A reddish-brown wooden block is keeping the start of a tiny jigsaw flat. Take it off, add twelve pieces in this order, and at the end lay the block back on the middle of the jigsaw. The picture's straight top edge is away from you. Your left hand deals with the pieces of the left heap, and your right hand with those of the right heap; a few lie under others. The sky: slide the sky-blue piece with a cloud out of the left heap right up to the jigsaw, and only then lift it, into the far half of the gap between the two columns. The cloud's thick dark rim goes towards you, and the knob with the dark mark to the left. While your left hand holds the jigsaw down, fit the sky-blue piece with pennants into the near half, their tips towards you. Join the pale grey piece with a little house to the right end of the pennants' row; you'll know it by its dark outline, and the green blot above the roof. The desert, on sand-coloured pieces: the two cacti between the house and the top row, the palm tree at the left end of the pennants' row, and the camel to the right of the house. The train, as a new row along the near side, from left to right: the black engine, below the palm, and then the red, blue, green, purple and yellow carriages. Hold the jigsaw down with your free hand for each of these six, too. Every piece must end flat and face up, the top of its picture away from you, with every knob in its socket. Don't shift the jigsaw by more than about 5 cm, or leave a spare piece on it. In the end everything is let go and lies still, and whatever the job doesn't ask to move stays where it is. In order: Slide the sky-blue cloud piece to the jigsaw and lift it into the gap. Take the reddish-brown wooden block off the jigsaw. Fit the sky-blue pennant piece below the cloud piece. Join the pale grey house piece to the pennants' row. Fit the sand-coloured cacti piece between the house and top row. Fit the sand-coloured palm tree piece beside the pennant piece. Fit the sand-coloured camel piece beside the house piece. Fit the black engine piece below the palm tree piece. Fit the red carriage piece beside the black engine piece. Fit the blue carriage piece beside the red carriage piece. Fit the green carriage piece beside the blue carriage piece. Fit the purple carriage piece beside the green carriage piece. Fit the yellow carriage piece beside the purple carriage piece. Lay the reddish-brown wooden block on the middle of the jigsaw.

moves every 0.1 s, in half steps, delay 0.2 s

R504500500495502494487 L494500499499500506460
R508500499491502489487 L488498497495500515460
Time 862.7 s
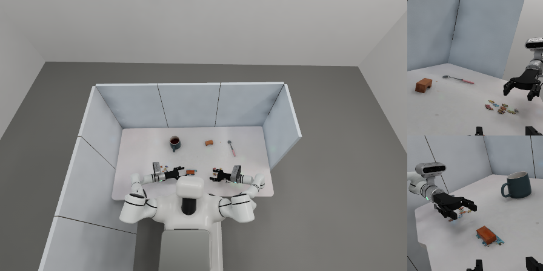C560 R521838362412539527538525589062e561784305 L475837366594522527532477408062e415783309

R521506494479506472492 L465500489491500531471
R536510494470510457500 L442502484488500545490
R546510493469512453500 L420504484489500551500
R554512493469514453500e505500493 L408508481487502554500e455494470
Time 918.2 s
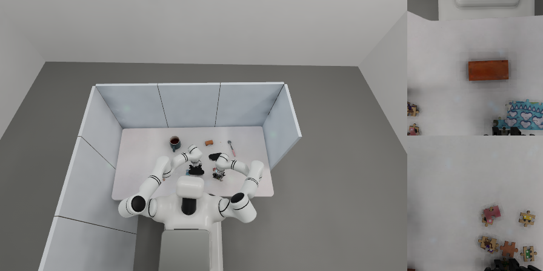C560 R534857362500600500598499518014e576755336 L493851374501600502400501501019e453753341

R496502498 L490516465494508503500
R496502498 L493516471494506501500
R496502498 L496516478
R496502498 L495514490
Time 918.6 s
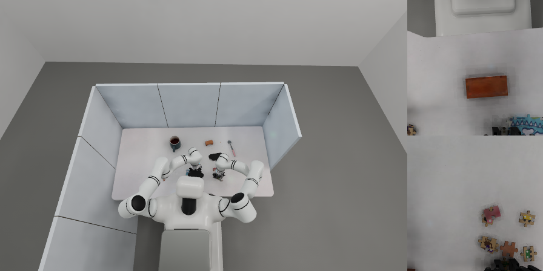C560 R534857362500600500598499518014e576755336 L492853368500600499400500505019e451755340

R496502498 L500512496e504492502
R496502498 L498510500e506490503
R496502498 L502502504
R496502498 L497502506
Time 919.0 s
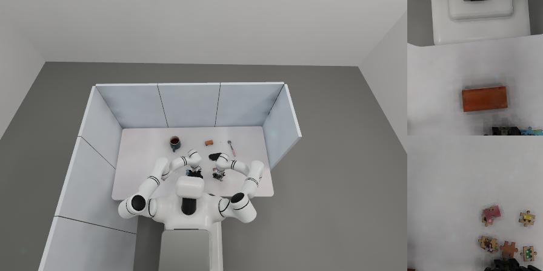C560 R534857362500600500598499518014e576755336 L492856365500600498400501506019e450755340

R496502498 L498502504
R494502499
R496502498
R496502498
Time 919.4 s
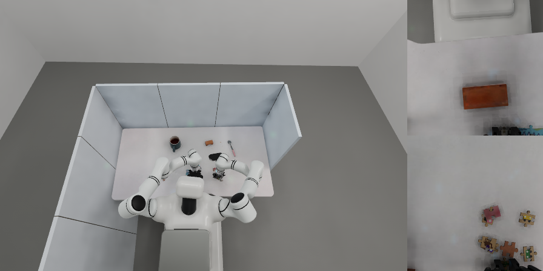C560 R534857362500600500598499518014e576755336 L491856366500600498400500505019e450755340

R496502498
R496502498
R496502498
R496502498
R496502498
R496502498
R496502498
R494502499
R494502499
R496502498
R496502498
R496502498 L500502500
R496502498
R496502498
R496502498
R494502499 L500500500500500500514
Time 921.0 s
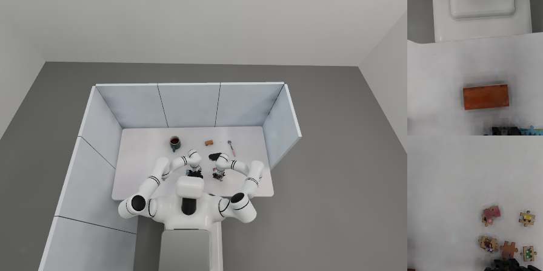C560 R534857362500600500598499518014e576755336 L492856366500600498400500505019e451755340

R494502499
R496502498 L500500500500500500496
R496502498 L500500500500500500490
R496502498 L500500500500500500494
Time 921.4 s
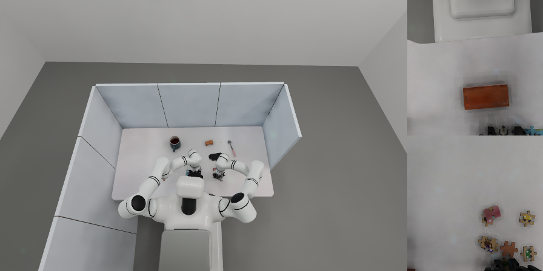C560 R534857362500600500598499518014e576755336 L492856366500600498400500505028e451755340

R496502498
R496502498
R496502498
R494502499 L500498500
R496502498 L500494500
R496502498 L500496504502500502494
R494502499 L497500508504500502493
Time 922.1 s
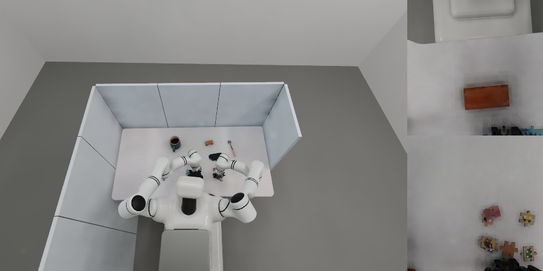C560 R534857362500600500598499518014e576755336 L492856366500600498400501506021e451755340

R496502498 L499504506
R496502498 L500504502e501490506
R494502499 L500504500e501488506
R496502498 L504498504
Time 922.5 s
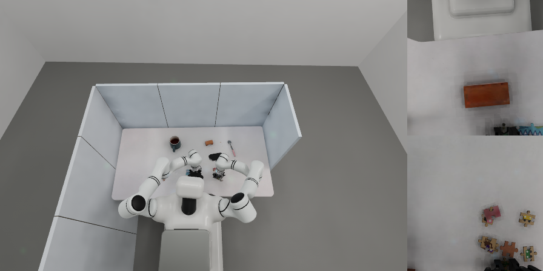C560 R534857362500600500598499518014e576755336 L491857366499600500400499506015e451755340

R496502498 L498500504
R494502499 L498502504
R496502498
R496502498
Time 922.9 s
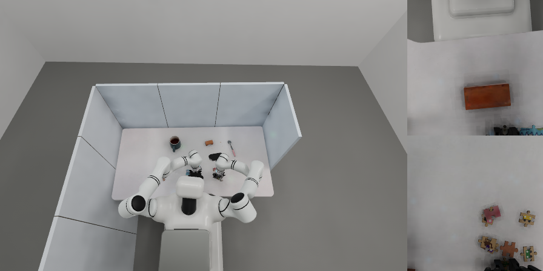C560 R534857362500600500598499518014e576755336 L492857367500600500400500506015e451754341

R494502499
R496502498
R496502498
R494502499
R496502498
R496502498
R496502498
R496502498
R496502498
R496502498
R494490499 L500488500
R494480499 L500476500
R496470502500482500500 L483464508500504500511
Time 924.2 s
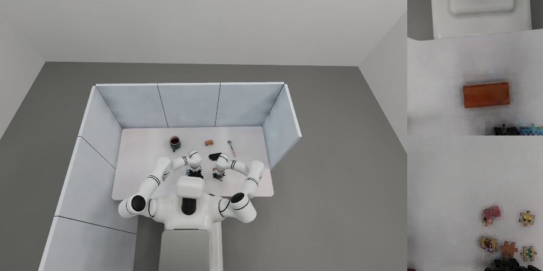C560 R533857361500600500598500518014e576754337 L492856367500600500400500506015e450753341

R495464507500462500500 L469458513500508500511
R481468508502432500500 L424466528502512502507
R473474511502408498500 L391476537502518502500
R461482512502400500500 L360488548502518504500
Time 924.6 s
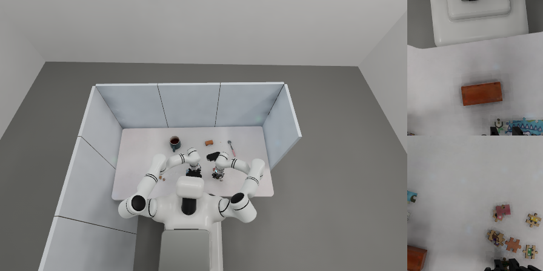C560 R531851362500600500588500547014e575751339 L488849367502600499401502514025e441750345

R455488514502400502500e466500517 L352498549500518504500
R453492509500398500500e461506514 L350506547500518502500
R454494507500400500500 L354510545502516502500
R453494509500400500500 L365512537500516502500
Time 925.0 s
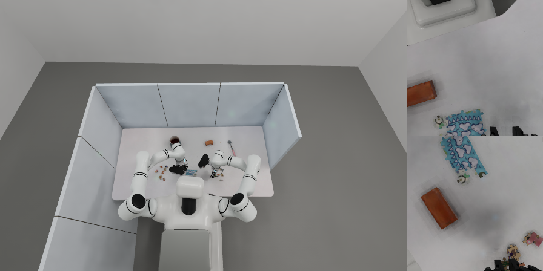C560 R523849364500600500530500596014e569748343 L461848376501600500405501531025e421749346

R453494511500400500500 L383512532500516502500
R451494511500398500500 L424506522500508502500
R451496509500400500500e457502508 L459502510500504500500
R451498509500400502500e458508506 L486500503
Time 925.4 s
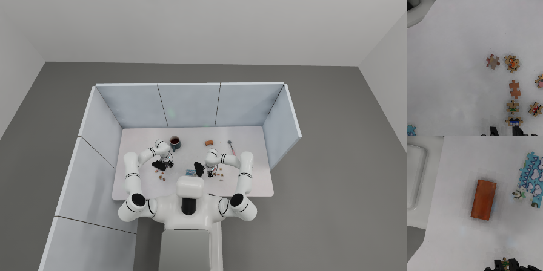C560 R515848365500600500453500588014e560747347 L439851383499600500410500543025e410748344

R454500507500400500500 L488500501
R455500509502400500500 L494498501
R450500507500398502500 L494498501
R450502507500400500500 L494500501
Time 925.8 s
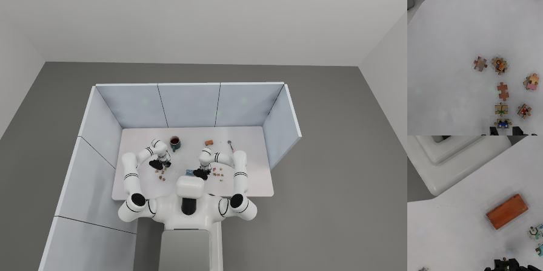C560 R504849367500600500402500520014e550746348 L438851383501600500410500544025e408748344

R451502509500400500500 L494500501
R450504507500400500500e451510493
R452504507500400500500e451512491
R454506503500400500500
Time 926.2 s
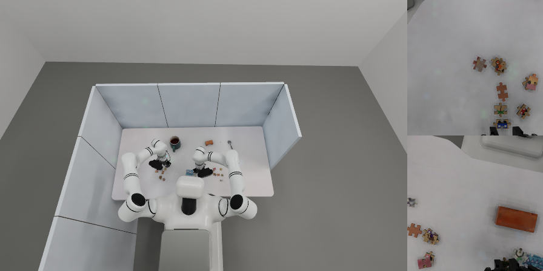C560 R496849370500600500412500453014e541746348 L437851383500600500410500544025e408748344

R452502505500402500500
R454500505500402502500
R458500504500404502500
R474500501500434500500
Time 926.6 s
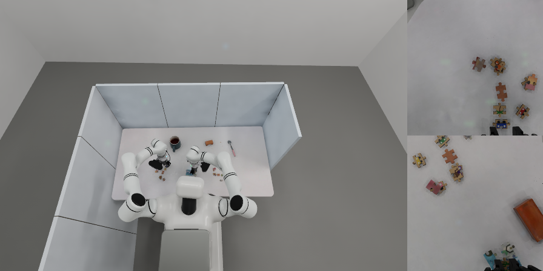C560 R488850371500600500470500405014e531747346 L437851383500600500410500544025e408748344

R482498498500464500500
R492498499500484500500
R496498500
hold
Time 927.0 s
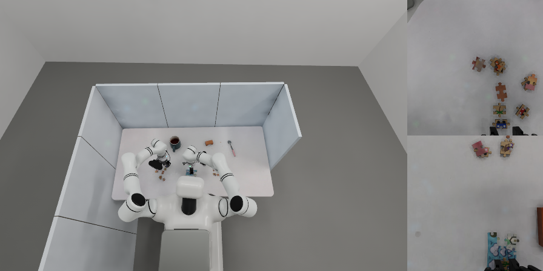C560 R485851371500600501504501400014e526747345 L437851383500600500410500544025e408748344

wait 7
R510504499498504500500 L497504494
R520508498496506502500 L497508488
R534514497496510502500 L494514484
R544518500496514502500 L490518481
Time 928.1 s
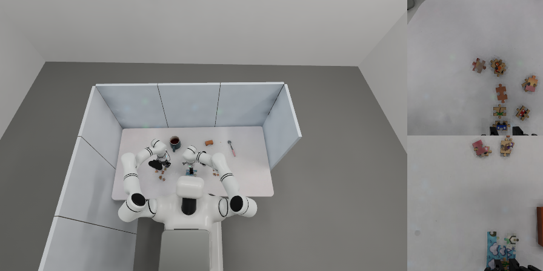C560 R486851371499600499502499400014e528748345 L437851382501600500410501543025e407748343

R538518502496510500500 L490520485
R528516503498508500500 L493518489
R512512501 L499514494
R506512501 L504514496
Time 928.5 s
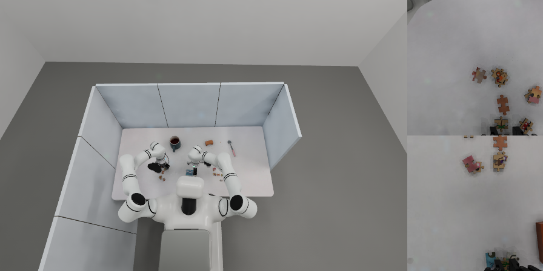C560 R492854370498600497495497400014e533749346 L435855379500600500410500543025e405750342

R504510502 L506510499
R502508498 L504508498
R502506500 L504506500
R502504502 L502506500
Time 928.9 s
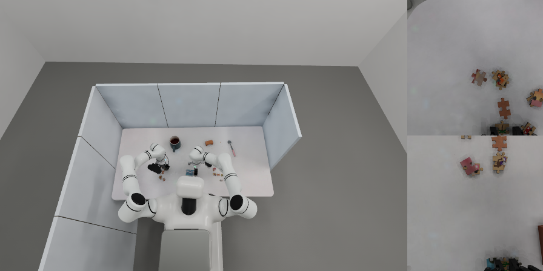C560 R493856370498600497494497400014e534750346 L435856379500600500410500543025e405751341

L502504498
L504502498
L504504498500500502495
L502506500500500502495
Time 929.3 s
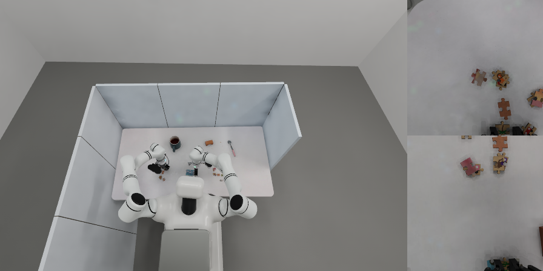C560 R493856371498600497494497400014e534751345 L435857379500600500410500543025e405751341

L504504500
hold
hold
hold
